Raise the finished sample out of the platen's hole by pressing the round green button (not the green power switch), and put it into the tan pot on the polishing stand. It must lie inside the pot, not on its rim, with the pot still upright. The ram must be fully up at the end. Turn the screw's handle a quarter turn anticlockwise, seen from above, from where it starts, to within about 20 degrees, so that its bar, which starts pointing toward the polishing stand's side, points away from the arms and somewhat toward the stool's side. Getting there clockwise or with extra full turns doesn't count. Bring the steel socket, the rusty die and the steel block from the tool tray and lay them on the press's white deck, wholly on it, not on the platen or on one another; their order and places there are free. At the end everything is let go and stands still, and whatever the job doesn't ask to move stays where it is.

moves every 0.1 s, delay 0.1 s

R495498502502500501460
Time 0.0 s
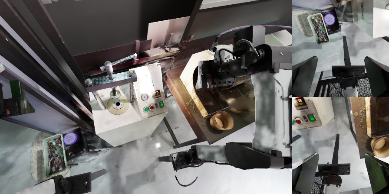C563 R577608323493589545598499518087 L402609286492590543598499522087

R490495504504499502460
R477489508510497505460
R465483510514495507460
R447473512521492510460
R436462512527490513478
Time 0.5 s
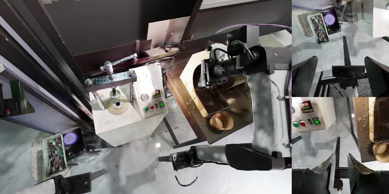C563 R573608325490587548598499522022 L402609286492590543598499522087

R423454512532488516500
R418449514534487518500
R414447515535486519500
R415444517536486519500
R416443515536486520500
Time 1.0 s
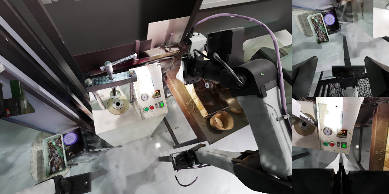C563 R539598326461563567588504548000 L402609286492590543598499522087

R418441513535487521500
R427447513531489520500
R434454513527491518500
R447473518520494514500
R455491522514497509500
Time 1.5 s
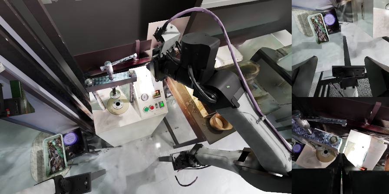C563 R508588327437533570575501566000 L402609286492590543598499522087

R466503523509499506500
R472505521507500505500
R474503519507499504500
R473502518506498504500
R471498520506492504500
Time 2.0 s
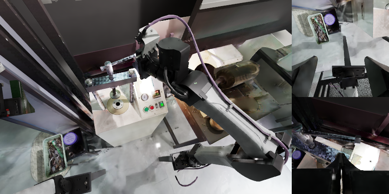C563 R496595334434529570573501568000 L402609286492590543598499522087

R469494521506486504500
R468486522506479506500
R469476523508475508500
R468472520508473509500
R465472516508472509500
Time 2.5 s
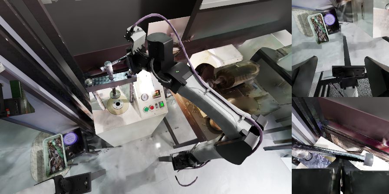C563 R487602343424531557561503579000 L402609286492590543598499522087

R462475510508472509500
R461478505507471508500
R462480500507471508500
R462480496506472508500
R465484491505474507500
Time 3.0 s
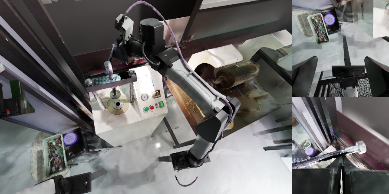C563 R473600350408523532534504594000 L402609286492590543598499522087

R468486489504476505500
R476489490503481504500
R483491493503487503500
R491495493502491502500
R495495494502494501500
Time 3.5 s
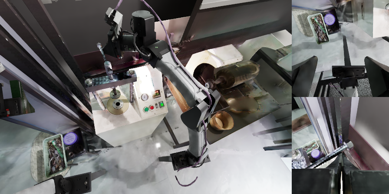C563 R463597351402517514514503599000 L402609286492590543598499522087

R496495494501495501500
R496496495501496501500
R497496496501496501500
R497497496501497501500
R497497496
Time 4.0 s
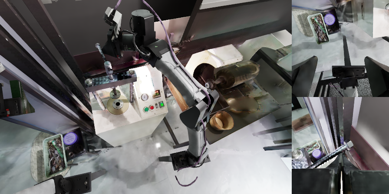C563 R462596350402516511512503599000 L402609286492590543598499522087

R498498497
R498498498
R498498499
R499499499
hold
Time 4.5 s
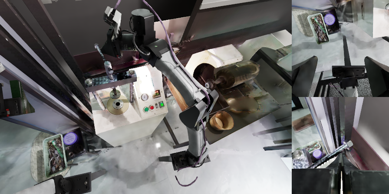C563 R462595349402516509510502599000 L402609286492590543598499522087

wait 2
R504500500
R510499501500499499500
R526496505499503498500
R543493510498507496500
R567492499494521491500
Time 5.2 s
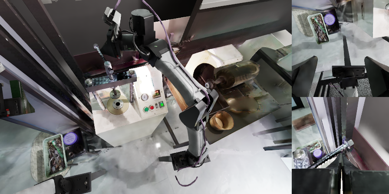C563 R463597349402517508509502600000 L402609286492590543598499522087

R587483486493532487500
R597475465493540484500
R599468457495544483500
R599480455493547482500
R597498455488549480500
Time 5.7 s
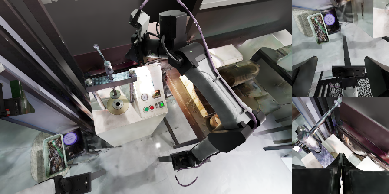C563 R492590339414533539543504590000 L402609286492590543598499522087

R589521456484549480500
R584536457482550482500
R564557460481545485500
R548568465481541488500
R533578471482536491500
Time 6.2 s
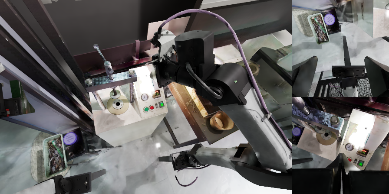C563 R515596319449557564579503561000 L402609286492590542598499522087

R524581476483533492500
R519578480485529494500
R515572483487527496500
R509567496490522497500
R501565507493518498500
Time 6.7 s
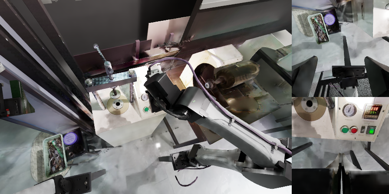C563 R520630306477579556593501537000 L402609286492590542598499522087

R495561522496514499500
R494558531498512500500
R496546532500510501500
R499538529501509502500
R501529520501506502500
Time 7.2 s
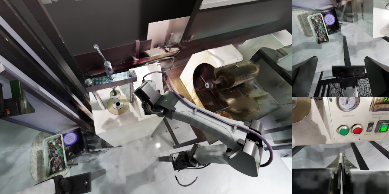C563 R518654311488586550596498527000 L402609286492590542598499522087

R504525513501505501500
R507519508501505500500
R510515505501504498500
R510510505501504498500
R510507504501504498500
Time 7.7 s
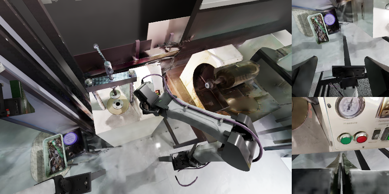C563 R516662314487586550597500525000 L402609286492590542598499522087

R511506504501505498500
R512506504500505498500
R512506503500504498500
R512506503500504498500
R510505503500504498500
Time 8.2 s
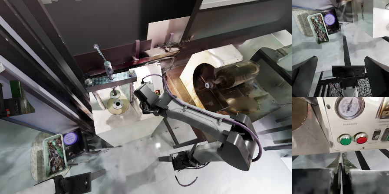C563 R517663314488586550597499524000 L402609286492590542598499522087

R507502503501503499500
R504500502
R503500502
R502498502
R501498502
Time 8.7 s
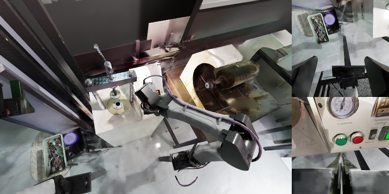C563 R519664314490586550597498522000 L402609286492590542598499522087

R500498501
hold
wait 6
R498504502
R497509504
R497515505
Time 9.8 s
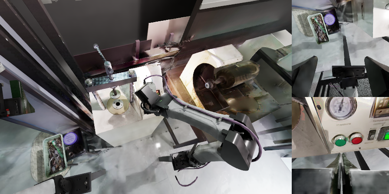C563 R519664315490586551598498521000 L402609286492590542598499522087

R497522506
R498525505
R498524505
R498520504
R499519504
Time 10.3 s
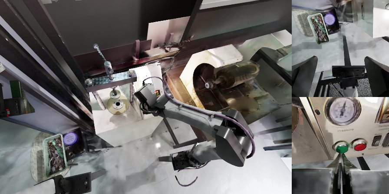C563 R518669317490585551598499521000 L402609286492590542598499522087

R499515502
R500511501
R500508500
R501508499
R501508499498498498500
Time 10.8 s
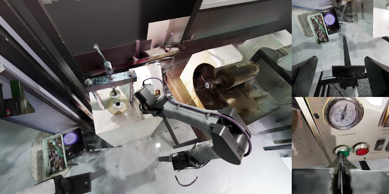C563 R517672318490585552598500520000 L402609286492590542598499522087

R502508499498498498500
R502508498498498498500
R502506498
R501505498
R501504498
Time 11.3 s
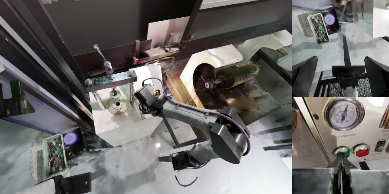C563 R517672318490585552598499521000 L402609286492590542598499522087

R503502495498500498540
R505499492497501498540
R504489489500501499539
R503478486502501500511
R493469483510499504507
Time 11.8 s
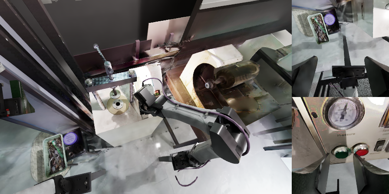C563 R518673317491586551598498522047 L402609286492590542598499522087

R485460483518498507500
R476461484523497510500
R470464491526497513500
R469469495527497515500
R469469495527497516500
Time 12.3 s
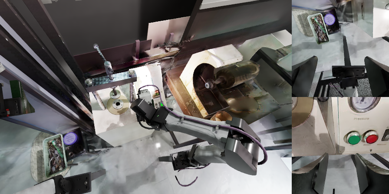C563 R513668309483576563595496531050 L402609286492590542598499522087

R466463496529497517500
R462457497530496519500
R459456498531495520500
R458456498531495521500
R456463503528495520500
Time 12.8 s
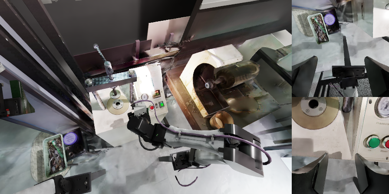C563 R503666304467552578591497541050 L402609286492590542598499522087

R455474508525496517500
R459486516519497513500
R462491520516498512500
R465490524512499512500
R464488528511500512500
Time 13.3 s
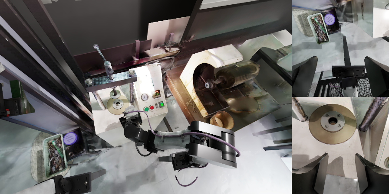C563 R491671306457533584588493547050 L402609286492590542598499522087

R463483530509500513500
R463483527508499513500
R468484520507499511500
R471486516506499510500
R476485511505498509500
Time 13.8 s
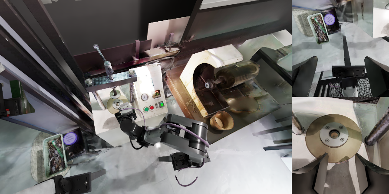C563 R484675315458525587589493545050 L402609286492590542598499522087

R480484509504499508500
R483482506503499508500
R484481504502499508500
R485481503502498508500
R486482503502498507500
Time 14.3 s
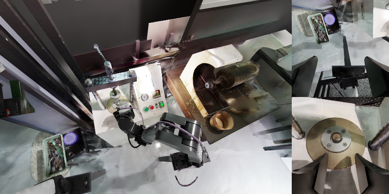C563 R481677318458523588589493545050 L402609286492590542598499522087

R486482503502499507500
R486482502502499507500
R488484502502499506500
R492489500501499505500
R496493499
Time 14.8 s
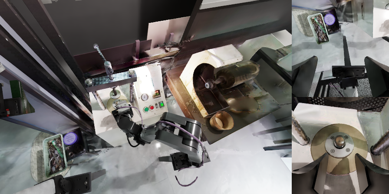C563 R479674319457520588589496545050 L402609286492590542598499522087

R497495499
R498496499
R498496499
R499497499
R499497500
R499497500
R499497500
R499497500
R500497500
R500498500
R500498500
R500498500
R500498500
R500498500
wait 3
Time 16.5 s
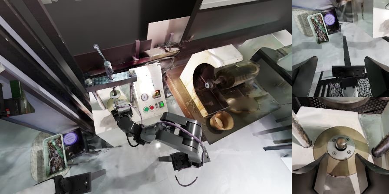C563 R478672319456519588589498545050 L402609286492590542598499522087

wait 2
R499502501
R498503503
R495506508
R493509512
R492515518
R493524521499500496500
R495529519499500494500
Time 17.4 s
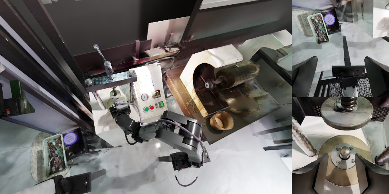C563 R474669322455516588589502545050 L402609286492590542598499522087

R497529516499500493500
R498525511499500494500
R500524509499499493500
R503524505499499493500
R504526504499500492500
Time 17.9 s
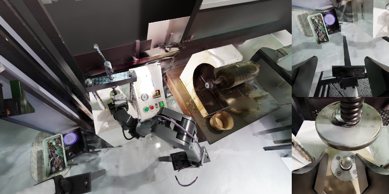C563 R471670327455515588589503545050 L402609286492590542598499522087

R505526502499500492500
R505526502499500492500
R505525502499500492500
R505525502499500492500
R505521502499500493500
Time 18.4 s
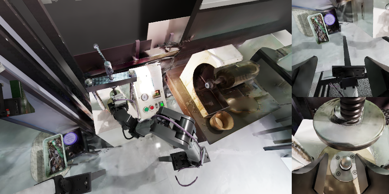C563 R471672328455516588589503545050 L402609286492590542598499522087

R503511502499500496500
R501503501
hold
hold
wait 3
R501501500500500499460
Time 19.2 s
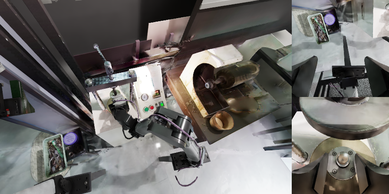C563 R472676328456519588589498545050 L402609286492590542598499522087

R500501500500500500460
R500500500500500500465
R500500500500500500478
R500500500500500500478
R500500500500500500478
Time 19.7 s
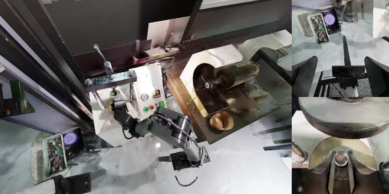C563 R472677328456519588589498545023 L402609286492590542598499522087

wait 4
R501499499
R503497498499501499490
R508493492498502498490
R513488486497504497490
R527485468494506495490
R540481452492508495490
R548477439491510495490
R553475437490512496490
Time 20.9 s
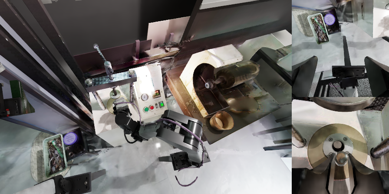C563 R479674319459527587590494544020 L402609286492590542598499522087

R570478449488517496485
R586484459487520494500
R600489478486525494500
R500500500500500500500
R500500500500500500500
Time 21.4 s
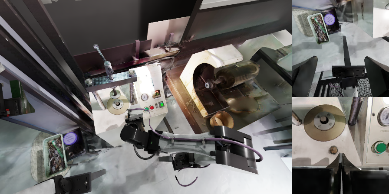C563 R498660302470539587595500532000 L402609286492590542598499522087

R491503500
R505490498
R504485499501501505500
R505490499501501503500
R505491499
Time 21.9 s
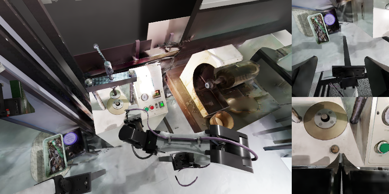C563 R496663302470541586594497534000 L402609286492590542598499522087

R505492499501501502500
R505494499
R506499499
R506503499
R505503500
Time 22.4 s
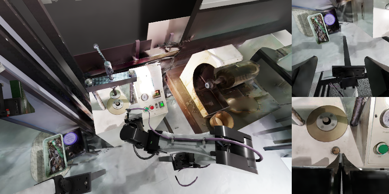C563 R496661302468539586594500534000 L402609286492590542598499522087

R502500501
hold
hold
hold
hold
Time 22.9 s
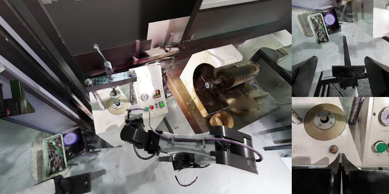C563 R497662302469540587594499534000 L402609286492590542598499522087

hold
hold
R498501501499500501540
R496503502498499500540
R491508504496498499535
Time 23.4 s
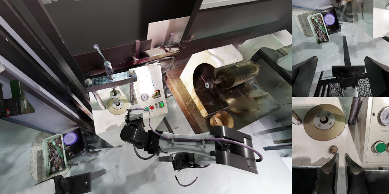C563 R497661302470540587594499533025 L402609286492590542598499522087

R486514507493497498507
R480520510490495498500
R475527510488493497500
R478530507489493497500
R481529504491494497500
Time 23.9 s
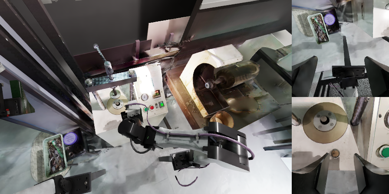C563 R494665306470546584594500534046 L402609286492590542598499522087

R485526502494494498500
R486522503495495500500
R486519504497496501500
R486516505498497502500
R486513504499497502500
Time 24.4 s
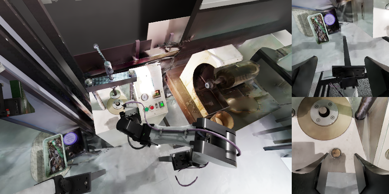C563 R493673307470552580593498536046 L402609286492590542598499522087

R487511504499497503500
R487508503499497503500
R488507503499497502500
R490507502499497501500
R490507502499497501500
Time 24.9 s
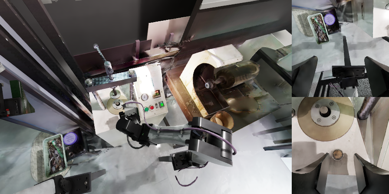C563 R492674307469552580593499536046 L402609286492590542598499522087

R490507502499497501500
R490507502499497501500
R491505502499497501500
R492500502
R494497502
R496497501
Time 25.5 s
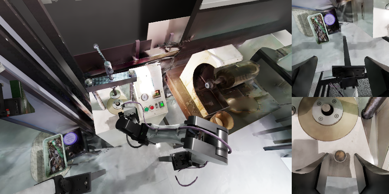C563 R490677308467553579592501538046 L402609286492590542598499522087

R500500500
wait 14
R501502500
R501503500
R501506500
R501509500
R500511501
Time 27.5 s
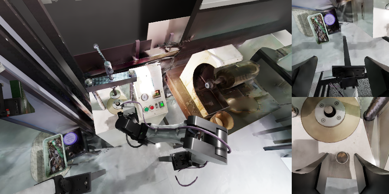C563 R489677308467552578592501539046 L402609286492590542598499522087

R500512501
R501510500
R501507500
R500503500
hold
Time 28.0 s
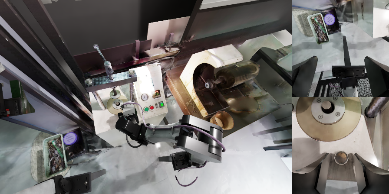C563 R489680308467553578592500539046 L402609286492590542598499522087

hold
R501502500
R501502500
R501502500
hold
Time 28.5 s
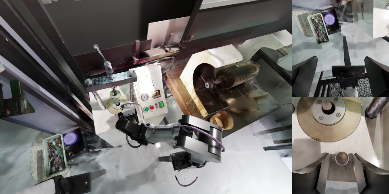C563 R489680308467552579592501539046 L402609286492590542598499522087

hold
hold
hold
R500501499500500500460
R500500499500500500460
